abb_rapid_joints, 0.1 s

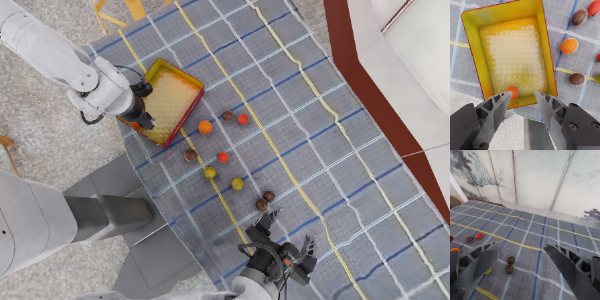R joints -91 -82 117 -119 -25 52 61, 465 -296 246, 80 24 -56, 28 -96 0, 79. L joints 46 -34 -14 -122 -136 8 81, 290 156 95, 11 2 -99, 26 -97 1, 42. Camera 360 -189 878, 10 17 -98, 86 -51 0
T_ROB_R: MoveAbsJ [-91.0,-82.4,117.1,-119.1,-25.1,51.8,61.4], vmax, fine, tool0;
T_ROB_R: g_MoveTo 78.8;
T_ROB_L: MoveAbsJ [46.4,-34.4,-13.6,-121.5,-135.7,7.7,80.9], vmax, fine, tool0;
T_ROB_L: g_MoveTo 42.3;

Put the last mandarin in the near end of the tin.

T_ROB_L: MoveAbsJ [40.2,-38.0,-9.5,-118.1,-135.4,14.0,79.1], vmax, fine, tool0;
T_ROB_L: g_MoveTo 42.7;
